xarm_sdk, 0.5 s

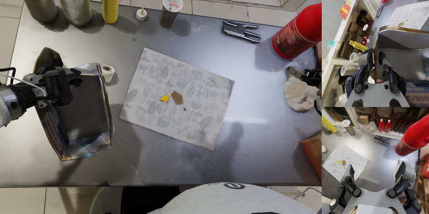R 456 -346 279, 79 22 -58, 25 -97 -3, 120. L 393 294 254, 54 -75 -37, -78 -28 -57, 12. Camera 150 207 867, 26 -19 -94, -3 -98 19
right.set_servo_cartesian([456.0, -345.9, 279.0, -177.0, -54.7, 12.0])
right.set_gripper_position(850)
left.set_servo_cartesian([393.1, 294.4, 254.1, -123.5, -47.3, -118.3])
left.set_gripper_position(83)

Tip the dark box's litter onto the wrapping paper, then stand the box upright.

left.set_servo_cartesian([398.9, 341.9, 210.9, -141.9, -52.2, -90.8])
left.set_gripper_position(38)
